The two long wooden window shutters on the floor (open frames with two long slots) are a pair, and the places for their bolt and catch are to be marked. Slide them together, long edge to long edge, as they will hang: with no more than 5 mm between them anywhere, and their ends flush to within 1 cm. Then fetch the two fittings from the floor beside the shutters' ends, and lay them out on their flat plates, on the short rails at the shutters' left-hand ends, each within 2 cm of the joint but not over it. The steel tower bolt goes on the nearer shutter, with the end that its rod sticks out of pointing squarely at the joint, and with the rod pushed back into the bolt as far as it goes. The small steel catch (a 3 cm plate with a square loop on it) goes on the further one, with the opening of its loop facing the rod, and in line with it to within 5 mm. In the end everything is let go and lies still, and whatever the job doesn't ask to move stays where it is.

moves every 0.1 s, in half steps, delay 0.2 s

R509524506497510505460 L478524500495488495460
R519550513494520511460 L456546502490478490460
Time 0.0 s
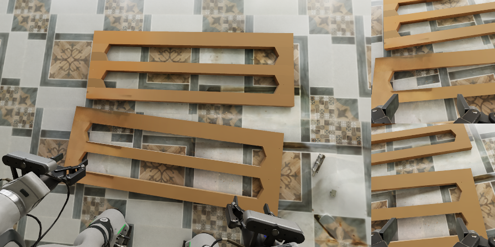C582 R539652209511588546597500477089e495603065 L395654241511589544597499478089e383601092

R535592526491538518460 L417586504482456481460
R551624535488552525460 L388616509477442476460
R561646541485562527460 L370634513473430475460
R566656544481566530460 L365644516471426475460
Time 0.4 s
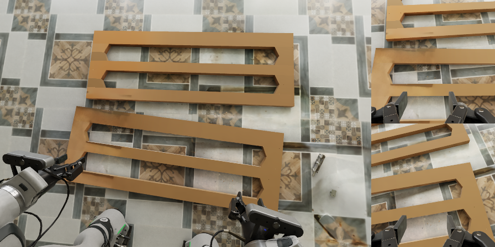C582 R541658211511590543594505467059e495599070 L389661240511591540599493489062e386599094

R566658548481568528460 L365644518469424477460
R567658550481570526467 L365646520469422477461
R567656552480570522477 L363646520470422479470
R568652556479572520487 L359646521468422482479
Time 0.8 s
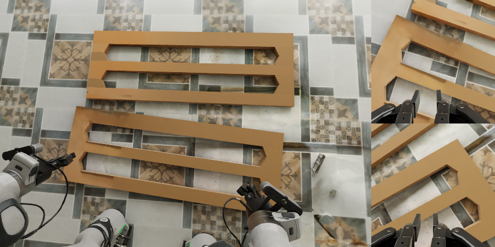C582 R549680215509594533578514438018e497585089 L369681240509595531595482526025e391588108

R569652560479572518500 L354644524468420484488
R569654562479572518500 L352646526467420488500
R572656566481572516500 L348648527468420490500
R574656567482572514500 L346652527466420494500
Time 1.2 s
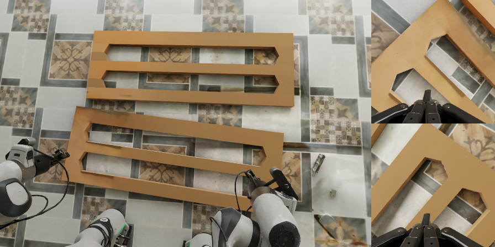C582 R557702220510597521550513414000e506575119 L351702240510597521575479562000e388577135

R586648575482574512500 L341648528467420496500
R597638581481574508500 L334644528467420498500
R597612581483564505500 L349620529474430501500
R594588574484554501500 L363598528478442502500
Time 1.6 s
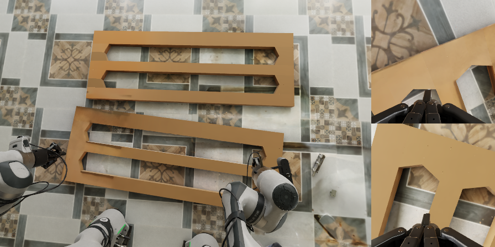C582 R566723227507599509514508401000e519578147 L331722241509599509543488589000e378577166

R566554548488534500500 L407562526486462503500
R542526531490518500500 L445532523492478502500
R521506514494508499500 L475508517498488498500
R511494504494504499500 L490496514500492498500
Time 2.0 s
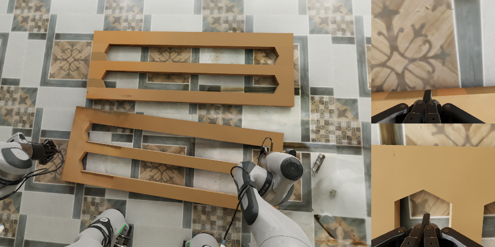C582 R577737236506600502489502401000e529587165 L314736242506600499519499598000e370585188

R506490499 L498490511501494496500
R506490497 L500490508501494496500
R506492499 L499492504
R504494497 L498494502
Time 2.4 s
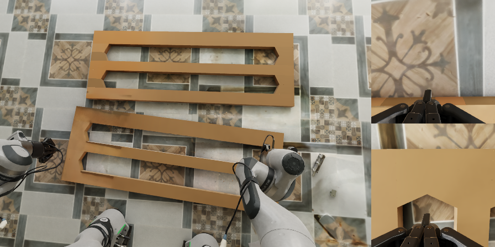C582 R578738238506600500487501401000e530589167 L312738244506600499516500599000e369587191

R502496498
hold
hold
hold
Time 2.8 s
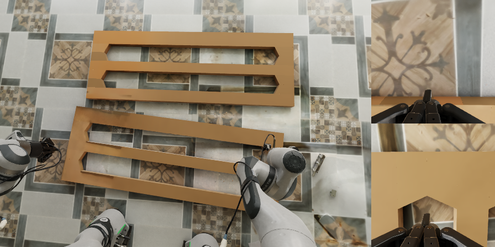C582 R579737238507600498486499401000e530589168 L311737244507600499514500599000e369587191

hold
R500514500 L504514499
R500528500 L504528499
R504552501 L508554498
R507576503 L510578498
R518570507 L510570498
R526556509 L510556498501506506500
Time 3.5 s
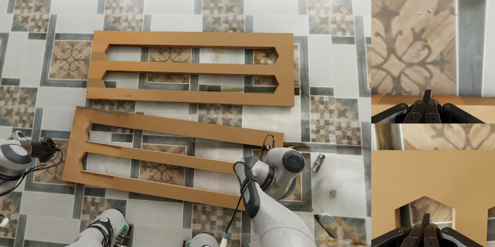C582 R578739237506600497486498401000e530590169 L313739244509600499512500599000e369588192

R531536510 L508534500501506506500
R531520512506500499500 L509518502503506506500
R531510510506500499500 L510508500503504506500
R528508509506498499500 L512506500503504507500
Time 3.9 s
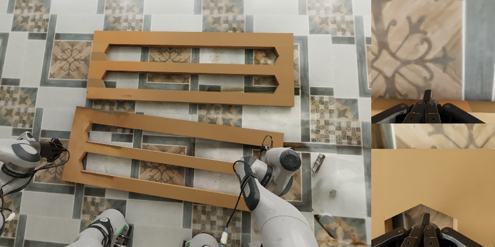C582 R580746236506600496485497401000e533594173 L316746243510599498512501599000e367591196

R528508507506498499500 L516504497503504507500
R528510507506496501500 L520502496503504507500
R529510505504496501500 L524498497503504506500
R533508504504496501500 L530494496503502506500
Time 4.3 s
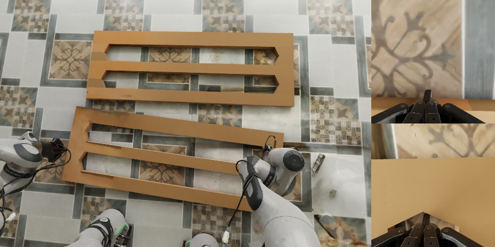C582 R583745236507600497484498401000e533594173 L317747243509600498513501599000e367591197

R544508504 L540494494503502504500
R553508500 L551494492
R569508497 L565494490
R580510493 L579494489
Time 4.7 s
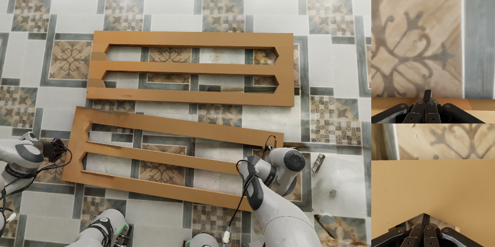C582 R584745236507600497485498401000e534594173 L317747243508600498513501599000e368591197

R586510492 L585496488
R586512490 L587496485
R572510492 L573496486
R558510497 L559496487
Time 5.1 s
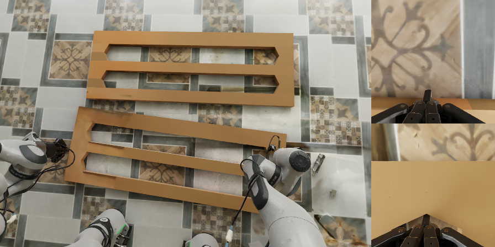C582 R588745236507600497486498401000e536595172 L321747243507600499513501599000e370590196

R537510501 L539498489
R523510504 L525498491
R515510503 L517498493
R509510504 L511498494
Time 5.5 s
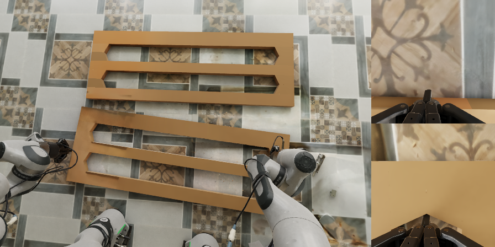C582 R591745235507600497486498401000e537596172 L324747243507600499513501599000e371589195

R503510506 L505498495
R497510507 L499498496
R491510508 L493498497
R489510508 L491498498
R491510506 L491498498
R493510503 L494500499
R496510503
R498510500
R498510500
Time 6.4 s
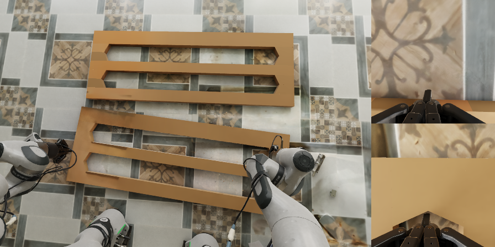C582 R590745236507600497486498401000e537596173 L323746242507600499512500599000e371589195

R496510503
R496508503
R498506502
hold
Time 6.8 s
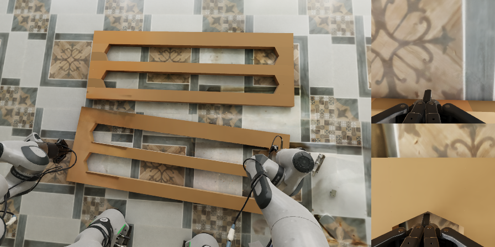C582 R590746236507600498486499401000e537596173 L323746242507600499513500599000e371589195

hold
hold
hold
R496488501 L500488502
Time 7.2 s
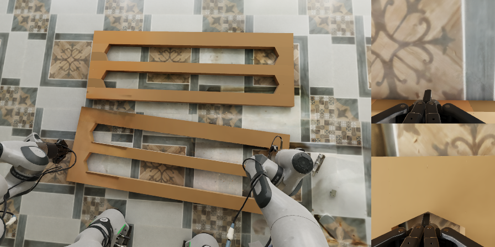C582 R590746236507600499485500401000e537596173 L323746242507600499514500599000e370589195

R494476501 L496474503
R491456504 L493450505500502502500
R487436505 L491426508500504502500
R475414529500480500500 L516404542503524504500
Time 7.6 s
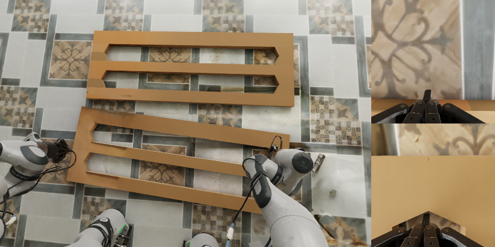C582 R590746237507600499486500401000e536596173 L323746243508600499514500599000e371589194

R463400550500460502500 L547390576503544504500
R453408584500442502500 L579410613503556504500
R450424609500434502500 L597436632503560506500
R452452631500430502500 L602470641501564506500
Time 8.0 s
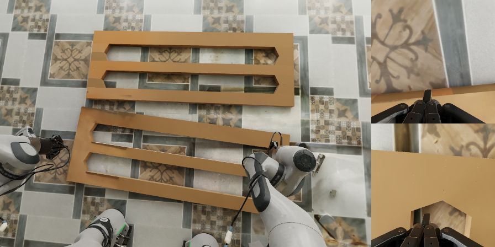C582 R587736243508600502498503400000e534592170 L325734251508600500528498596000e373585189

R454476643498428500500 L598492642501564506500
R460494650498428500500 L591506644500566508500
R465506657500426498500 L583514645500566508500
R470512661499426496500 L582518649498566509500
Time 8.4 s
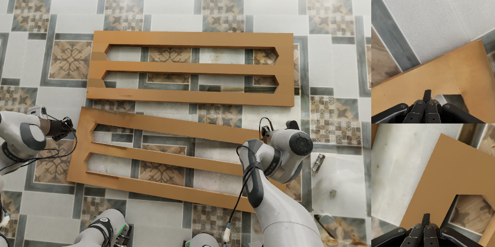C582 R578727262506600508533506406000e531592171 L342726272507600502557494582000e379585191

R472514662501426494500 L580518654498566509500
R472512664500426492500 L581518658498566511500
R473510666500424490500 L581518660498566511500
R475510666502424489500 L582520662500568510500
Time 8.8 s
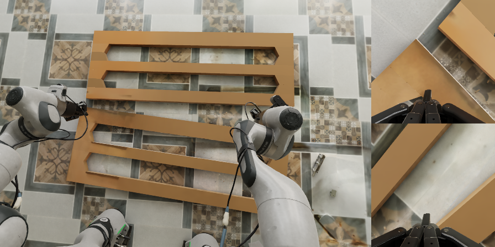C582 R570727285503599513566508426000e533601181 L356726294506600501581494559000e382591201

R475512668502426487500 L582522662500568510500
R479526665504426487500 L580540662500568510500
R481540665503426485500 L580556662498568511500
R489550643504438487500 L566570642498558511500
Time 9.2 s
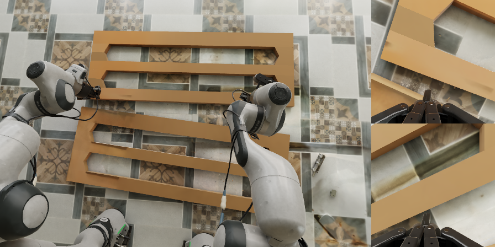C582 R561728308501598517590506458000e534614191 L371726316505600501596495528000e384602212

R497554623504448487500 L552576622498550511500
R513542581502468491500 L528562584500532510500
R525524548501484494500 L510542553500518510500
R533506524501496494500 L499524529500510508500
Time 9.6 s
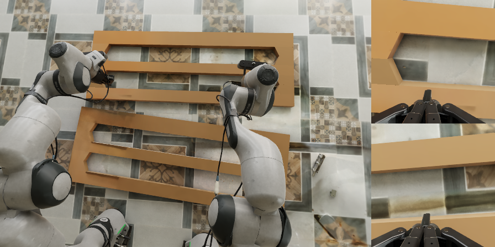C582 R554734327499598520599503490000e533633200 L382733334504600500600496500000e386617223

R535494512 L497510517500506508500
R527490505 L498504509500504508500
R524490499 L497506505500504508500
R518494501 L500508502499502506500
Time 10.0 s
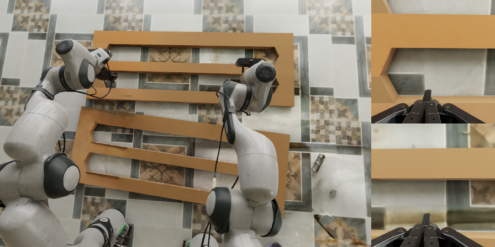C582 R555737331500598522600501495000e532642203 L383736338503600501600497495000e387624227

R514496499 L502510502
R508500500 L504508501
L502504500
hold
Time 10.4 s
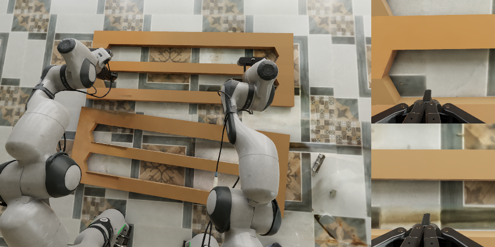C582 R558736331501598521600500495000e532644203 L383736339501600500600499493000e387625227

R496500499 L496498501
R496498499 L496496499
L496498499
hold
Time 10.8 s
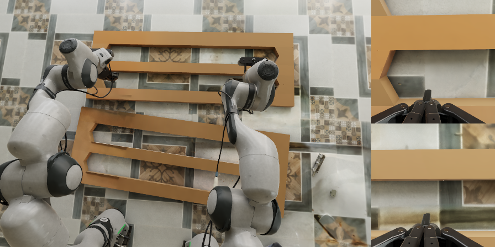C582 R558736332501598521600500494000e533644203 L383737339501600500600499494000e387626228

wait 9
R501514496 L500514498
R501528496 L499528496
R500554492 L497554493
R502574491 L493576493
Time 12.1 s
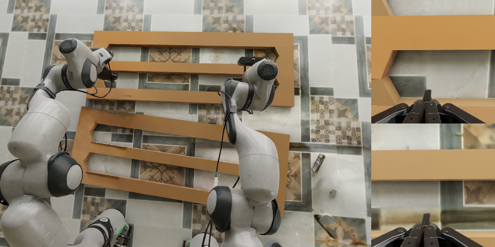C582 R557736331501598521600500494000e532645203 L382737339500600500600500494000e387626228

R504566489 L494568491
R503552485 L494552489
R504528487 L496528491
R503512485 L496510491
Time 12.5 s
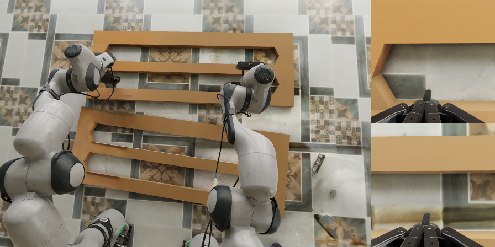C582 R557744329501598519600500494000e533645203 L382745336500600498600500494000e387628229

R505500485 L498500488
R504494481 L499494484
R504492481 L500490478
R504494479 L499488476
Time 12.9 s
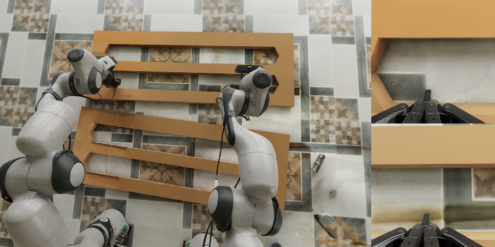C582 R557747327501598520600500494000e534644203 L381749335500600498600500495000e387628229

R504496477 L499488472
R504496477 L499490464
R504498469 L499492451
R504500458 L499492439
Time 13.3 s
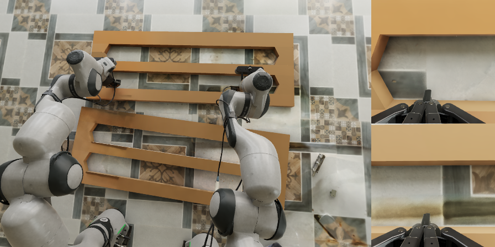C582 R557746326501598521600500494000e534640202 L381748334500600500600500495000e387626228

R502504447 L497492433
R502506436494502501500 L497494429494504499500
R499508423492504502500 L495496430494506499500
R498510413492506502500 L495498430494508499500
